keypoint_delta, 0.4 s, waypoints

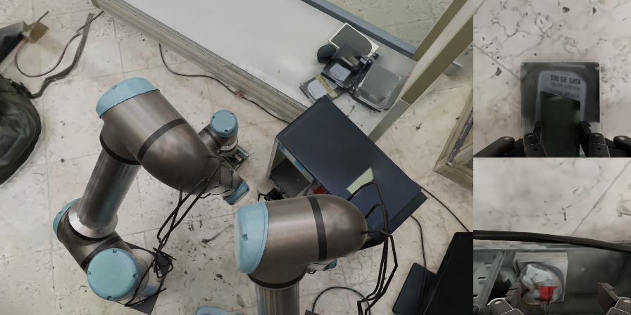R 179 1319 251, 44 82 37, -64 0 76, 87. L -35 1385 434, -1 100 0, -75 -1 66, 45. Camera 1436, 0 96 30, 100 0 0

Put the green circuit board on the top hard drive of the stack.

R500500500503500497497500504 L498513501529500474469500526
